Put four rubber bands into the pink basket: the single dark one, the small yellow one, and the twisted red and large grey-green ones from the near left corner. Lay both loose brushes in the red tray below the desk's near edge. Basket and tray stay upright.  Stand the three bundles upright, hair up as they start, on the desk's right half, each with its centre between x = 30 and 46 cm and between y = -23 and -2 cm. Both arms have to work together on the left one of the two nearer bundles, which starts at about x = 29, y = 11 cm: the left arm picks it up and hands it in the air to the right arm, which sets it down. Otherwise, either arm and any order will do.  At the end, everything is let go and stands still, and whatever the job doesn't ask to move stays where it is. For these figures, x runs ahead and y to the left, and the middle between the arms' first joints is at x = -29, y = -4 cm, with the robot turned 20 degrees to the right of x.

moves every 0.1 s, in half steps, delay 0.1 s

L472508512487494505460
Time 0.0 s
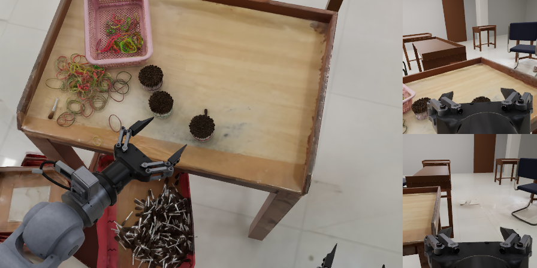C567 R578723285542530586590498457090e512695137 L489718345564527572575501434090e384695221

L444516522474488511460
L457498522486490507460e471494532
L458496524486490507461e462494543
L445514520474490511473
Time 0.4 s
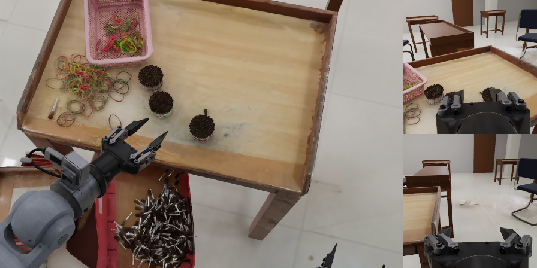C567 R578723285542530586590498457090e512695137 L481721348557541571579496439044e382695224

L453502523482492509485
L453498528484490508500e461490558
L442512527476488511500e395444623
L451504524483492511500
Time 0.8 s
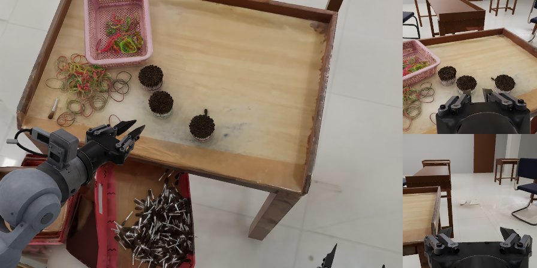C567 R578723285542530586590498457090e512695137 L471724352549556567584491446023e375693234

L451508522481492513500
L440516523474488511500e428418613
L447508525483492512500
L445512524481492513500
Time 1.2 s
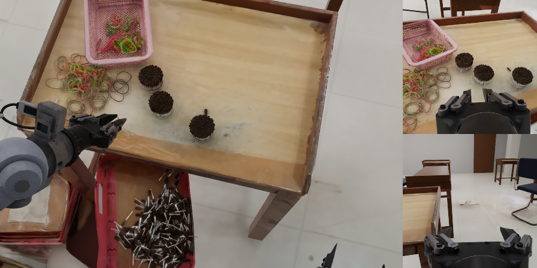C567 R578723285542530586590498457090e512695137 L460727356540569560588489454023e359680256

L440516523474488511500e463422587
L447506530483490512500e468424575
L446510526481490513500
L439516524474488511500
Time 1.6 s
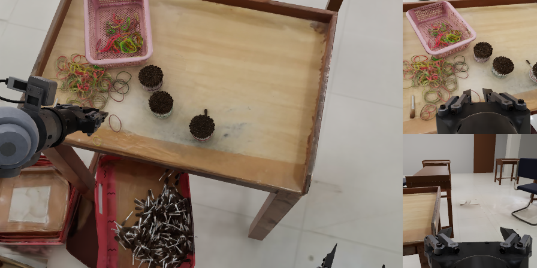C567 R578723285542530586590498457090e512695137 L450730360531581550592489462023e353667271

L448508532482490509500e486428560
L444512528484492510500e489426553
L436520523479490512500
L432518529479488512500
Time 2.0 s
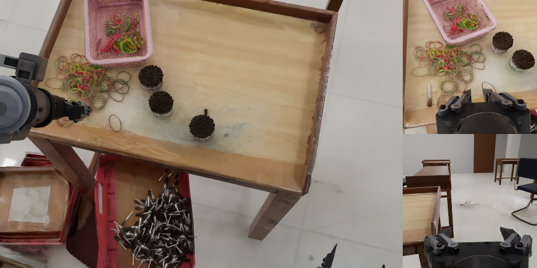C567 R578723285542530586590498457090e512695137 L440732364522590538595489470023e351655282

L435520532477488513500e507416566
L434526528473488514500e514406576
L446522526481490511500
L454524519481490511500
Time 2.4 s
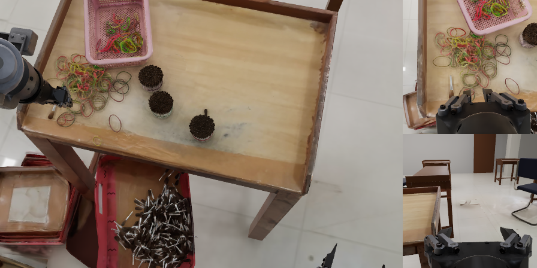C567 R578723285542530586590498457090e512695137 L428737369513596524598492480023e353640294

L464524511478490510500
L466520517482492509500
L470518511486494507500
L479518507490492508500
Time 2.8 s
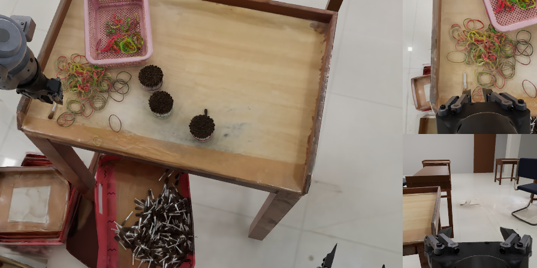C567 R578723285542530586590498457090e512695137 L421741371505599512599496487023e358631303

L489508506495496504500
L494504502
L497502497
L497502497
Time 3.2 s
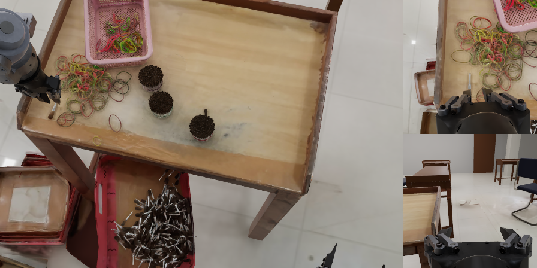C567 R578723285542530586590498457090e512695137 L419742372503600509599498490023e360630307

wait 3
L496506499
L492510503500504500500
L491510503
L491506505498502501500
L492506507
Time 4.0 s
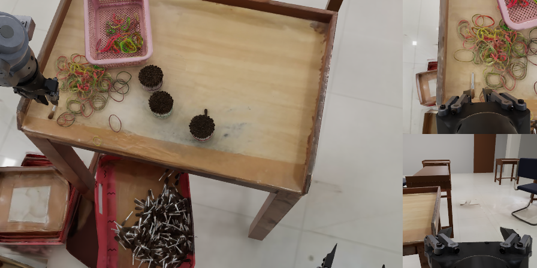C567 R578723285542530586590498457090e512695137 L418744372502600510599499489023e360630307

L494506506498504501500
L494506506
L496506506
L496506506e511478513
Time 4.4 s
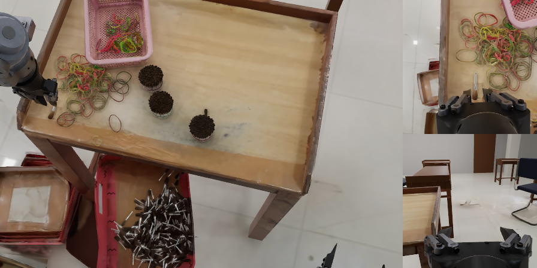C567 R578723285542530586590498457090e512695137 L416746372501600509599500488023e361628308

L497506503e511478513
L498504507
L499506504
L499506504
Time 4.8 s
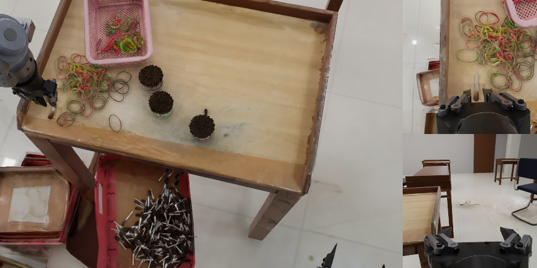C567 R578723285542530586590498457090e512695137 L416748373502600508599499487023e363624310

L499508503
L499508503
L499508503
L499508503e519472519
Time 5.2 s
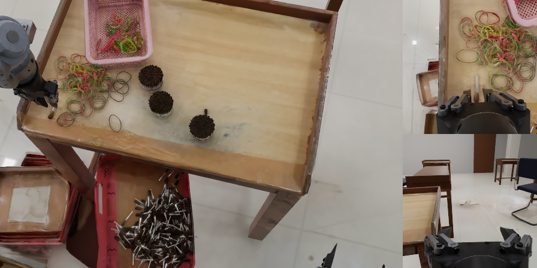C567 R578723285542530586590498457090e512695137 L416749373502600509599499487023e365623312

L499508503e525466521
L497506503
L499506503
L501506502
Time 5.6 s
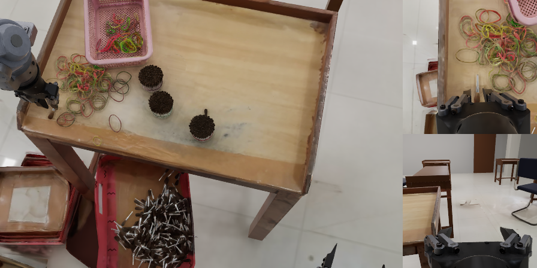C567 R578723285542530586590498457090e512695137 L416751373502600509599500487023e368618315

L501506504e526472520
L503506503e532466525
L500500500
L500500500500500500500
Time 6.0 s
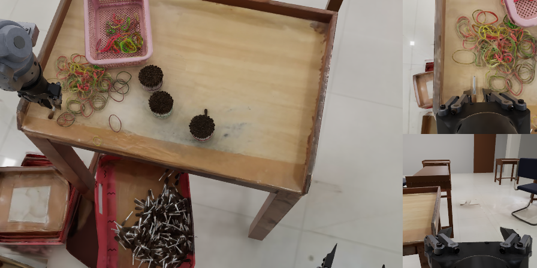C567 R578723285542530586590498457090e512695137 L417752373503600509599499487022e370616317

L511498502
L511500502
L504498501
L503498503e489514493
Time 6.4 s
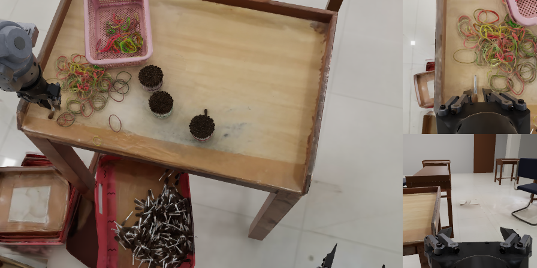C567 R578723285542530586590498457090e512695137 L417752373503600509599498487022e371615317

L503498503e489514493
hold
hold
hold
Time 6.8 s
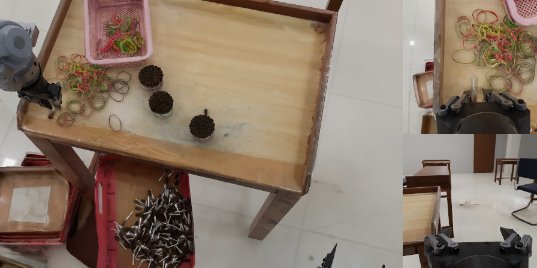C567 R578723285542530586590498457090e512695137 L418752373503600509599498487022e370616317

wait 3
L500502500500500500494
L500506500500500500494
L500504500500500500488
L502502499500500500490e512486509
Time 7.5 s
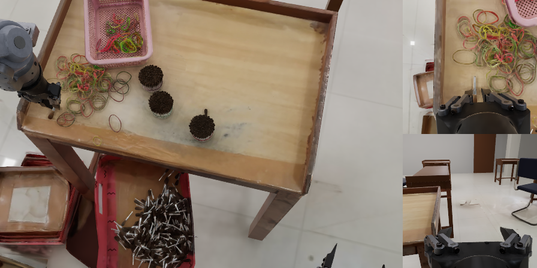C567 R578723285542530586590498457090e512695137 L417752373503600509599498487016e371616317

L501502497500500500492e511488507
L497500499500500500494
L502500499500500500495
hold
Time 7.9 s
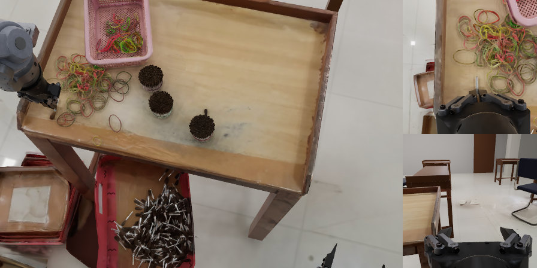C567 R578723285542530586590498457090e512695137 L417752373503600509599498488005e372615318

hold
hold
L504500499499500498504
L520482480502500499500
L536462464504500499500
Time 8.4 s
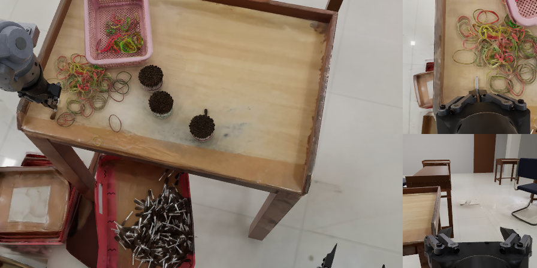C567 R578723285542530586590498457090e512695137 L417752373502600509599499488005e371614317

L554460449
L556468448505502496500e499472492
L555472446e508466499
L552478443503502501500
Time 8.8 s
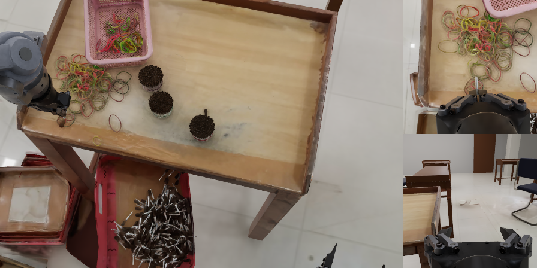C567 R578723285542530586590498457090e512695137 L426745364503599512599498488005e368613314

L553484445
L554486443504502499500
L554492443e502512506
L554496438502502499500e509514514
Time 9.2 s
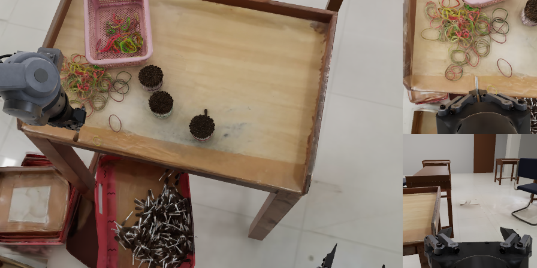C567 R578723285542530586590498457090e512695137 L436742354503599515599499488005e370610315

L555498440
L555502440502502499500
L554504443504504501500
L551508439e546504539
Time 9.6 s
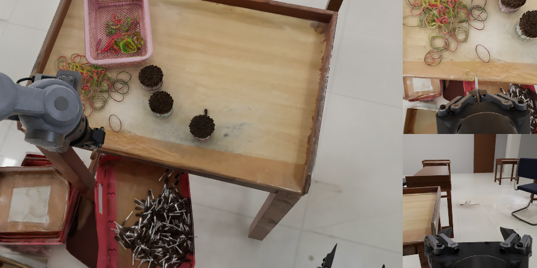C567 R578723285542530586590498457090e512695137 L447742343504598518599499488005e376611320

L547520443503502501500e552516543
L547534447
L542540447502504499500
L533552461
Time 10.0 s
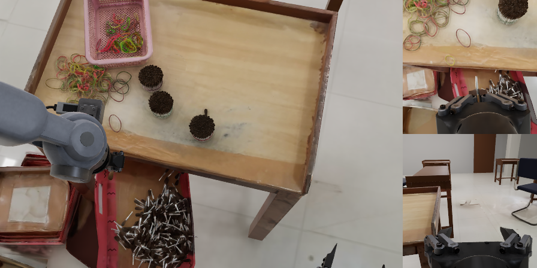C567 R578723285542530586590498457090e512695137 L456746333503598520599499488005e387613329

L523564469e551554535
L518570479e542566528
L510572486
L506574494
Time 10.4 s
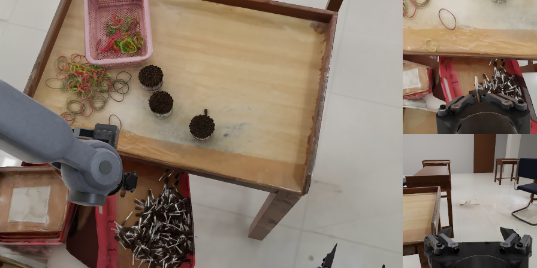C567 R578723285542530586590498457090e512695137 L461759327504598521599499487005e398622336

L500576500
L501576502e524562508
L499576504e521562505
L499572503
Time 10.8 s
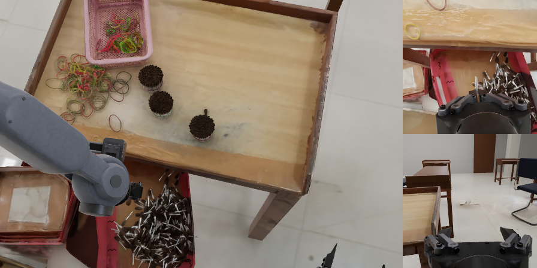C567 R578723285542530586590498457090e512695137 L461774327504598520599499486005e405632339

L501544502
L499536503
L503538503
L501540502
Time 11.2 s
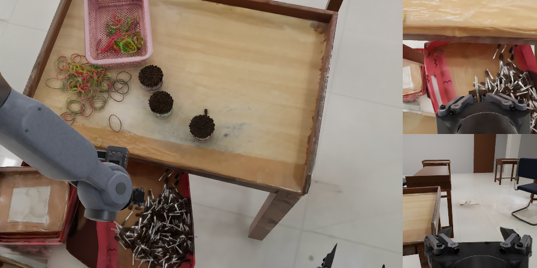C567 R578723285542530586590498457090e512695137 L461783327504598520599499486005e409639340

L501532502
L501520502
L501516504
L503516503e522506503
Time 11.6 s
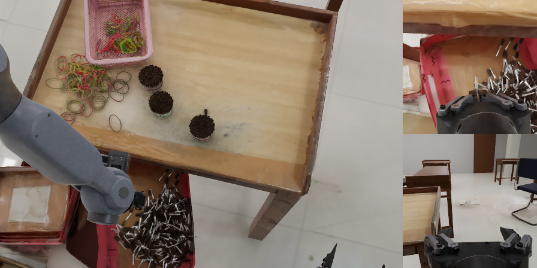C567 R578723285542530586590498457090e512695137 L461789327504598520599499486005e412643340

L503516501e523506505
L499514504
L499514504
L498516501
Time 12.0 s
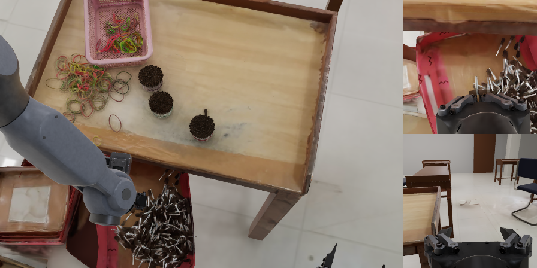C567 R578723285542530586590498457090e512695137 L461792327504598521599499487005e415644340

L500510500
L503502501
L505500502
L505500502
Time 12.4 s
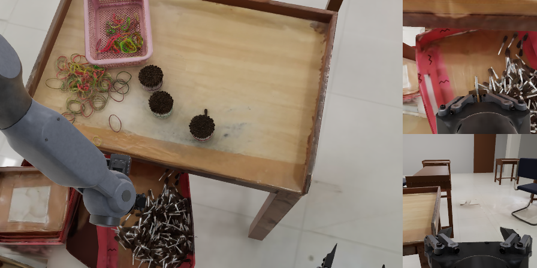C567 R578723285542530586590498457090e512695137 L461794327504598520599499487005e416645340

hold
hold
hold
R477504519498496501490 L501498502500500500516
R454508538494490502490 L500498500500500500516
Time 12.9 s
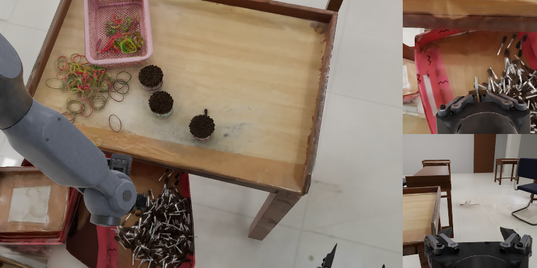C567 R578723286542530586590498457089e512695137 L461794327504598521599499487006e416646340

R458504536496490501493 L500498500500500500512
R460498536496492499500
R451506541494490500500 L501500502
R442502551496488501500e528522526
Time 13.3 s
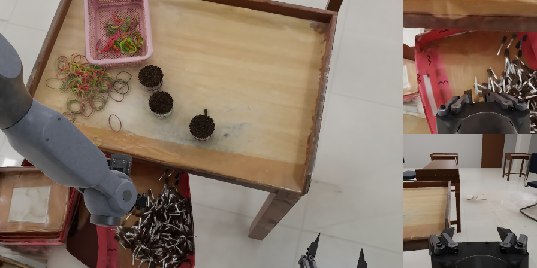C567 R569725293536534587593497463081e515698141 L461794327504598520599499487019e416645340

R444504550494488502500e532522529 L500476500498498501500
R441508549494486502500 L500452500
R444506550494488502500 L501440502497498499500
R443510548494488500500 L499436498496498499500
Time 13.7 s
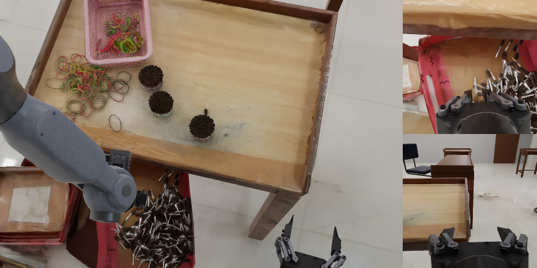C567 R557726302528538588596497471081e520703147 L462788327504598520599499488019e413641340

R443506548494488500500 L497428499494496502500
R444508546494488502500e530522542 L500424500496496499500
R465502532498492501500e531514527 L501450502e453478487
R465506532496492499500 L497452499496498501500e447486483
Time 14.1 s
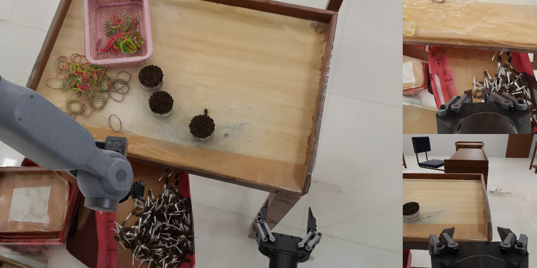C567 R547727311521542588598496479081e523708155 L462775327503599517599499490019e405632339

R454512538494490500500 L499438496494496502500
R445506547494488502500 L507422502495496498500
R464506530496492501500e529512534 L505448502
R463502532496492501500e534510537 L501450504e454494478
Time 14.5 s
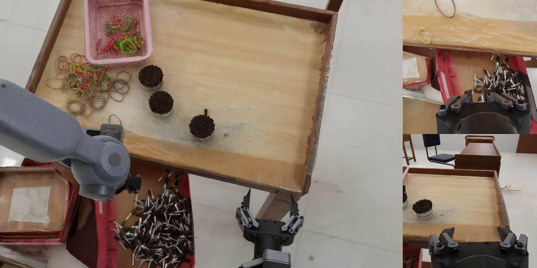C567 R538729318515545588599496485081e526711163 L461763327502599513600499492019e396628335

R454510538494490500500 L498438501496498501500e443494472
R443506548494488502500 L504424505496496499500
R464506530496492501500 L506448506
R467506531497492497500 L495454517497498497500
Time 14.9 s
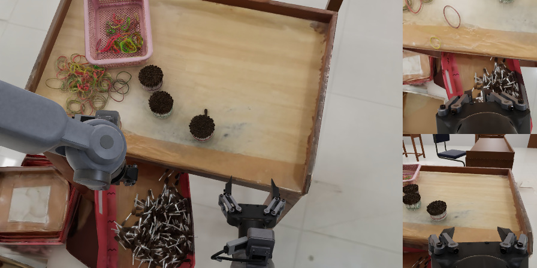C567 R529730325508549587600498492081e534713173 L461752327501599511600500493019e386626330

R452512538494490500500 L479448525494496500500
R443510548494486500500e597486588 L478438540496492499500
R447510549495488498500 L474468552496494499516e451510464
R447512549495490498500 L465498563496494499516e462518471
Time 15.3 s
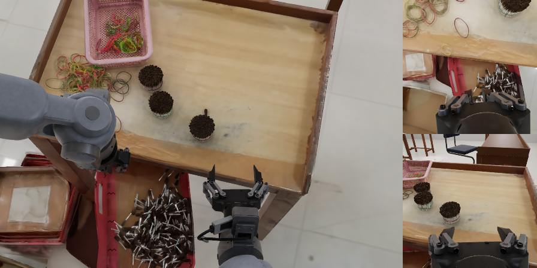C567 R520732333502552586600498499081e549712185 L457742331501600506600499496022e378624325

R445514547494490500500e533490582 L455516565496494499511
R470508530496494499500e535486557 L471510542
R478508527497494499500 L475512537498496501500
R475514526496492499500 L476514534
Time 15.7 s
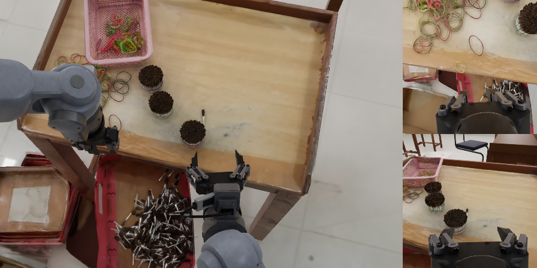C567 R512733341498555584600498504081e555710199 L451743341501600504600499498035e373626321

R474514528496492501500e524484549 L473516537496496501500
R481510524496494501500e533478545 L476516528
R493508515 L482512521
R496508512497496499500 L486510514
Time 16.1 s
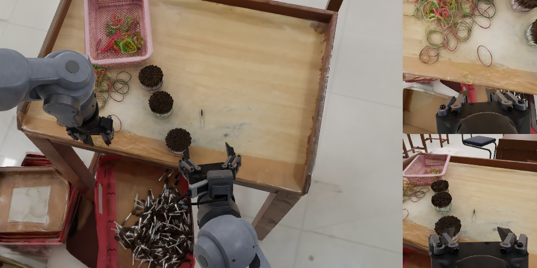C567 R507735345493557582600499509081e559708207 L447746348501600502600499499035e373626320

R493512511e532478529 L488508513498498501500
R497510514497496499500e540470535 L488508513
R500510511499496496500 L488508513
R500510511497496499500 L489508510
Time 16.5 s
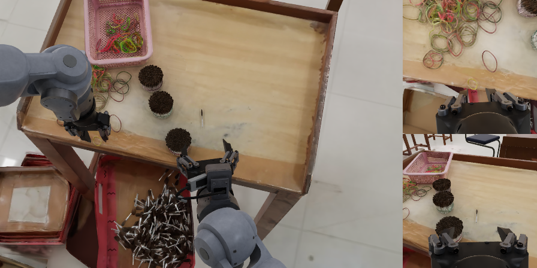C567 R506737348491558581599499511081e564704212 L445747350501600501600499500035e373627320

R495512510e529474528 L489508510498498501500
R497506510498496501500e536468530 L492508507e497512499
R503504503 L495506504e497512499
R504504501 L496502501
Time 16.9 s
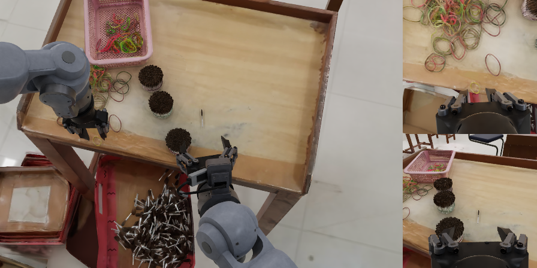C567 R505738350489559580599500514081e568700216 L444748352501600500600499501035e373627320

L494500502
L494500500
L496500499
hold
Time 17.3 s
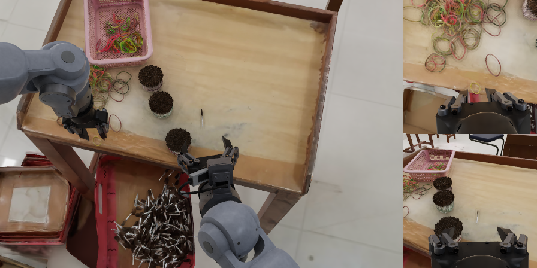C567 R505739350489559580599500514081e569700216 L444749352501600500600499501035e372628320

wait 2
R487490481500494500500
R477478466500490500500
R479478471500492500500
R474490480502492499500e533468516
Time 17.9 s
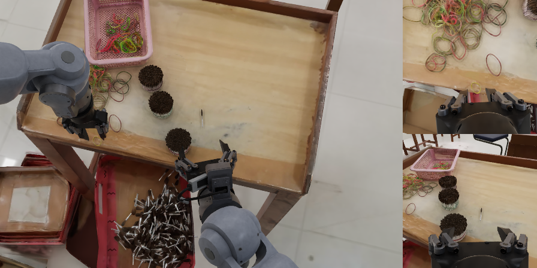C567 R503737346486559579598499518081e571698215 L444748352501600500600499501035e372628320

R471504483500490500500e537462525
R474504486501490497500
R475502490500492500500
R482500492e517478517
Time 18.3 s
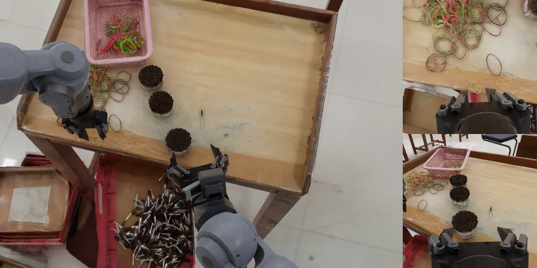C567 R498737343481559578597500523081e575693218 L444749352501600500600499501035e372628320

R489500498e520472525
R489502500501498497500
R486508497502496499500
R485508499
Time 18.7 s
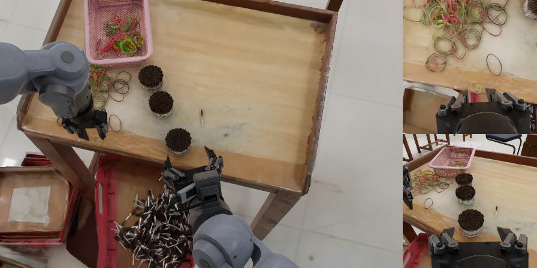C567 R495738342479559578597500526081e577690221 L444749352501600500600499501035e372628320

R487508498500498500500e510482522
R489506500e513476525
hold
hold
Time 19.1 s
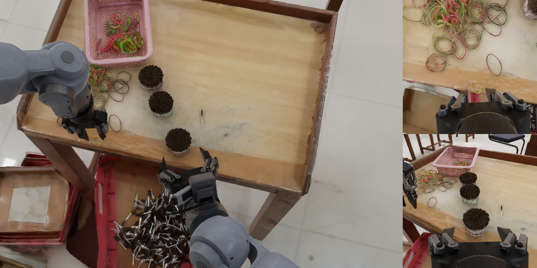C567 R493739342478559578596500527081e579688224 L444749352501600500600499501035e372628320

hold
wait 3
R495510517 L499512503
R492520531 L499520503501502502500
R494518525499498498500 L498518501
